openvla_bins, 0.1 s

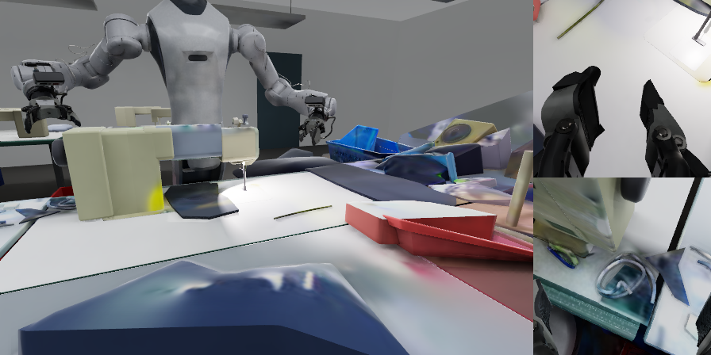R -615 -145 810, 57 72 -39, -71 21 -67, 121. L 144 -141 1009, -37 63 -68, -91 -11 39, 30. Camera 308, 0 -96 -27

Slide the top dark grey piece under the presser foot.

128 128 128 128 128 128 255 120 136 126 124 136 132 63
